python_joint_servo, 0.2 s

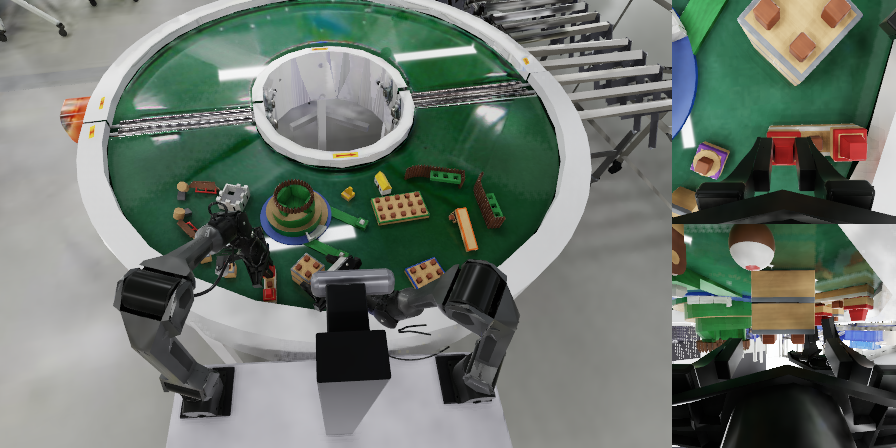R joints 56 105 -31 9 -48 -1, 250 39 79, 61 71 -36, -76 65 0, 85. L joints -16 98 -57 -17 52 -99, 282 171 52, 1 -25 -97, -100 -5 0, 19. Camera -181 28 920, 57 -4 -82, -5 -100 1
right.servo_j([0.976, 1.829, -0.544, 0.164, -0.835, -0.022])
right.gripper.move(0.085)
left.servo_j([-0.288, 1.706, -0.993, -0.294, 0.902, -1.727])
left.gripper.move(0.019)

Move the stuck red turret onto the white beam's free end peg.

left.servo_j([-0.297, 1.723, -1.015, -0.297, 0.909, -1.731])
left.gripper.move(0.000)
